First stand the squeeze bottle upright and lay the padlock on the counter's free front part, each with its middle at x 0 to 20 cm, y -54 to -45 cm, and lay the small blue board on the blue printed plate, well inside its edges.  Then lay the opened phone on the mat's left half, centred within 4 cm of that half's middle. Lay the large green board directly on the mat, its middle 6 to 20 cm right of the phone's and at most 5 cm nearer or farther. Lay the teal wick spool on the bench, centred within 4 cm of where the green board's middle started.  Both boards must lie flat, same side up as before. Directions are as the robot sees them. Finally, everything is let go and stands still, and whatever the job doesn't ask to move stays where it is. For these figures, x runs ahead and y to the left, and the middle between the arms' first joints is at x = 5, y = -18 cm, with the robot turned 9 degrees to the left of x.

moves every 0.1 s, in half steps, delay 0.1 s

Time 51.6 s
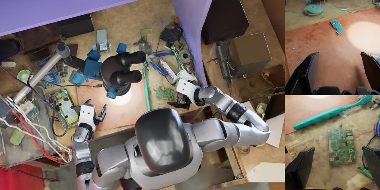C575 R525809335427565521528502596065e587763292 L461813329528543586595499469056e461781247

R500500506 L510488507
R503498505 L510486509506502500500
R502498507 L510486509506502500500
R502498507 L510486507506504500500
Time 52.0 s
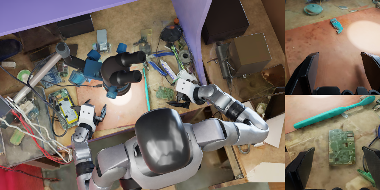C575 R525810335426565518526502597065e587764294 L461813329528543586595499469056e461781247

R502498507 L510486507506504500500
R500496508 L510486507504504499500
R500496508 L510488507
R502496507 L510488507
R502498507 L510486507506504500500
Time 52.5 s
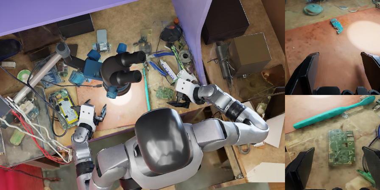C575 R525810335426565518526502597065e587764294 L461813329528543586595499469056e461781247

R502496507 L510486507506504500500
R502496507 L510486509506502500500
R502496507 L509488507
R502496507 L510488507
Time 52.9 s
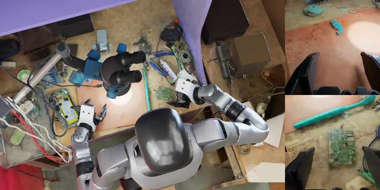C575 R525810335426565518526502597065e587764294 L461813329528543586595499469056e461781247

R502496507 L510488507
R502496507 L510488507
R501498504 L510488507
L510488507
L510488507
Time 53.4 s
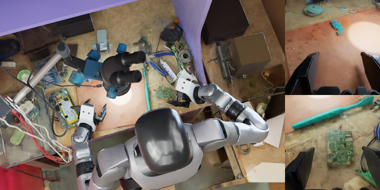C575 R525809335426565519526502597065e587764294 L461813329528543586595499469056e461781247

L510488507
L510488507
L510488507
L507492504
L504496501
hold
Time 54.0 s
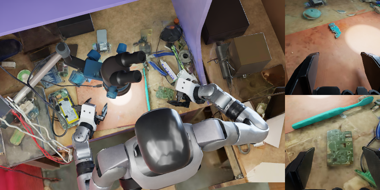C575 R525809335426565519526502597065e587764294 L462812329529541586595500468056e461781247

hold
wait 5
L503506518501498498500
L505508535501494498500
L507514543501492498500
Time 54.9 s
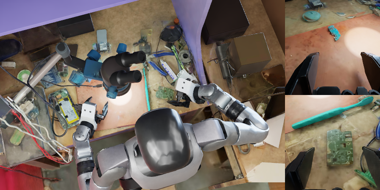C575 R525809335426565519526501597065e587764294 L462811332529540587595499469056e462782249

L507518541501492498500
L507518543501492496500
L506518545501490498500
L508516540501492498500
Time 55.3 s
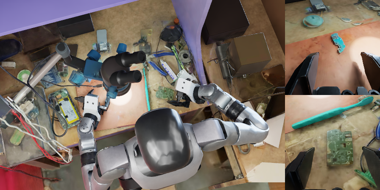C575 R525809335426565519526501597065e587764294 L464813340525538589596498474056e463785255

L505514533500494500500
L505512526498494499500
L506508524
L506506522498494499500
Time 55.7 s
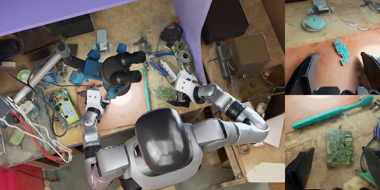C575 R525809335426565519526501597065e587764294 L465815346521537590598497478056e465787261

L504508522498494501500
L505508518
L505510512498498501500
L504506507
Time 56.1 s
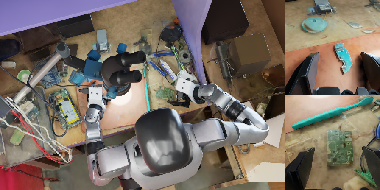C575 R525809335426565519526501597065e587764294 L465816348518538591598497482056e466788263

L505504505
L505504505
L505506504
L505506504500502500460
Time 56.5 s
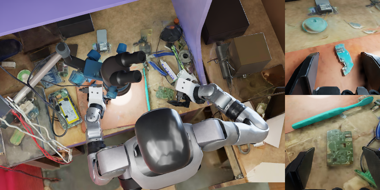C575 R525809335426565519526501597065e587764294 L465816349517538591598497483056e466788264

L506504502500502500460
L508504500498502499460
L508504500498502499476
L508504500498502499484
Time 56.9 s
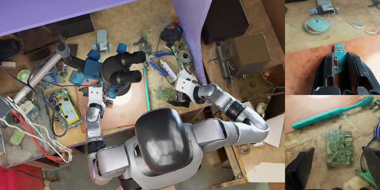C575 R525809335426565519526501597065e587764294 L464817349516538591599498484017e466788264

L508504500499502498484
L508504500499502498484
L505494489501504498490
L503484476501506498490
L493478457
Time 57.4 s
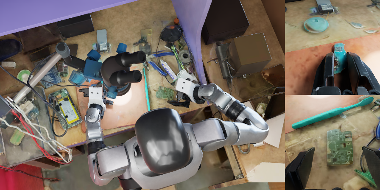C575 R525809335426565519526501597065e587764294 L465817348516538591599498483017e466788263

L484474454
L488476470
L490478476
L490482475
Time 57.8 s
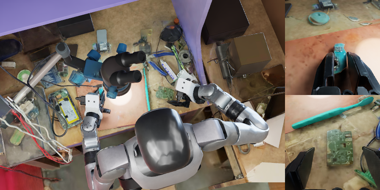C575 R525809335426565519526501597065e587764294 L463814340518539590598497482017e465786255

L489482474502500499490
L490482483
L493484488
L496490493
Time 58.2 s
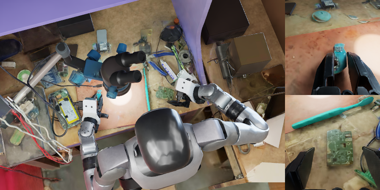C575 R525809335426565519526501597065e587764294 L461813335517539590598497482017e465785251

L496492493
L494492490
L493490488
L493488488
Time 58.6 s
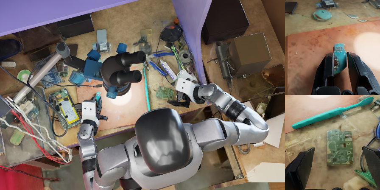C575 R525809335426565519526501597065e587764294 L460812333517539590598496482017e465784249

L496490493
L496492499
L498494501
L498494501
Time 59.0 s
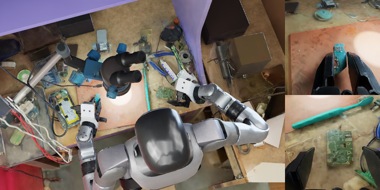C575 R525809335426565519526501597065e587764294 L460811332518539591598497482017e465783248

L498496501
L499496502
L499496502
L499496502
L499496502
L499496502
L499496502
hold
L481494501504482501490
L462492502505466504490
L445492503505456505490
L438494506502456507490
L428498511501458504490
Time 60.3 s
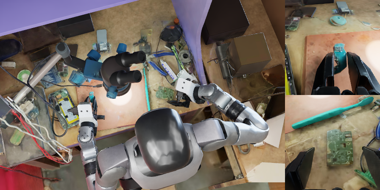C575 R525809335426565519526501597065e587764294 L453809333500535594600498501017e468784248

L422498520501460504490
L434504515499470504490
L437510516494474500490
L431508522492474500490
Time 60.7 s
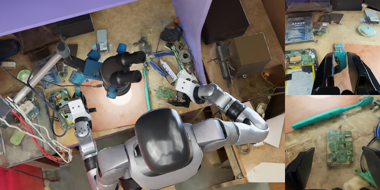C575 R525809335426565519526501597065e587764294 L441807337479533592598500522017e469787253

L435508525492476498490
L434512527488478497490
L435512534485482494490
L441512533483484493490
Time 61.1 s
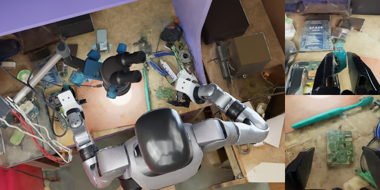C575 R525809335426565519526501597065e587764294 L430807343467535588594501535017e465787263

L444516536480484490490
L446514545478486488490
L449514540478488488490
L455518533478490488490
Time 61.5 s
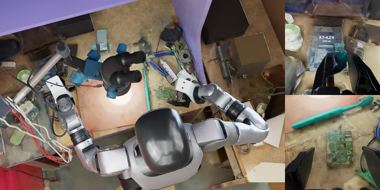C575 R525809335426565519526501597065e587764294 L420806352462544581591500542017e459785276

L463518529480490488490
L467514528484492489490
L473516522486494492490
L477516516489496495490
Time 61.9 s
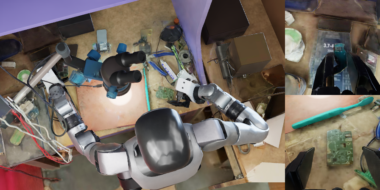C575 R525809335426565519526501597065e587764294 L414808358462554575588497547017e455779286

L484510512492498500490
L489510509
L493508509
L493508509
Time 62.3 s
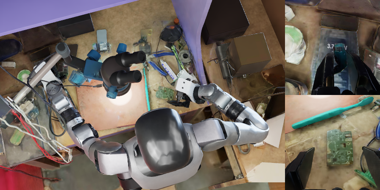C575 R525809335426565519526501597065e587764294 L411812359462559571587497549017e453776291

L496506507
L498506508
L500502508
L502498509
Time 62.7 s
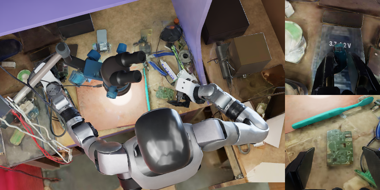C575 R525809335426565519526501597065e587764294 L410814359461558571587497549017e453775291

L504500507
L504500507
L504500507
L505500505498502499520
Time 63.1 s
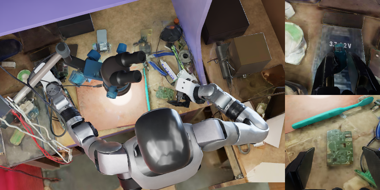C575 R525809335426565519526501597065e587764294 L410814360461558572587497550017e453775292

L505500505498502499520
L505498505498502499516
L504496507
L504494507
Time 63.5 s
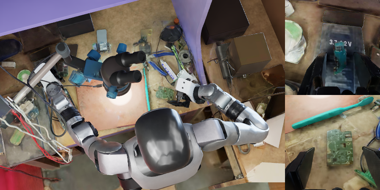C575 R525809335426565519526501597065e587764294 L410815359461558571587497550035e453775292

L504494509
L504494509
L504494509
L504492509
L504492509
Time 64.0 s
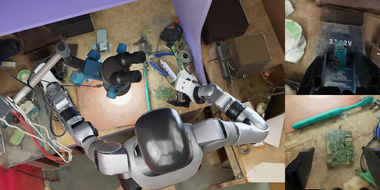C575 R525809335426565519526501597065e587764294 L410815359461559571587497550036e453775292

L502494507
L503496505
L503496505
L503494505
L503496505
L503496505
L503496505
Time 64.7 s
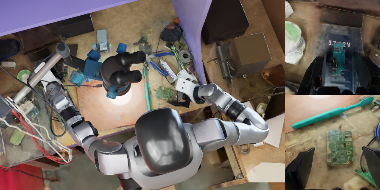C575 R525809335426565519526501597065e587764294 L410815360461558571587497549036e453775292

L503496505
L503496505
L503496505
L503496505
L503496505
L501496504
L499498502
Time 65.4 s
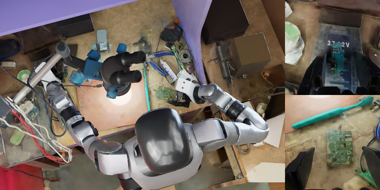C575 R525809335426565519526501597065e587764294 L411814360462559571587497549036e453775292

L499500502
hold
hold
hold
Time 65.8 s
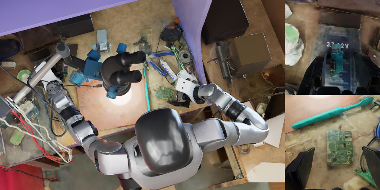C575 R525809335426565519526501597065e587764294 L411814360462559571587497549036e453775292

hold
L508484486501500504505
L516468471502500507505
L531464455510500515526
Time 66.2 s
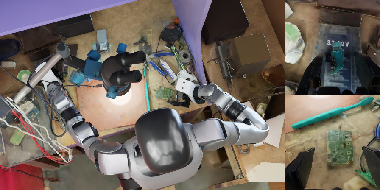C575 R525809335426565519526501597065e587764294 L411814359461558571588499548039e454777290

L540470447517500521524
L532474459517500519513
L528472458514500518517
L531480446510500517515
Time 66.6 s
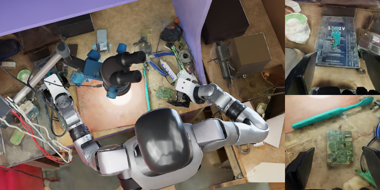C575 R525809335426565519526501597065e587764294 L418811349456550575587505548066e459785276

L530490446506500514508
L525486447504502509505
L523492446497502503500
L524498444494500500500
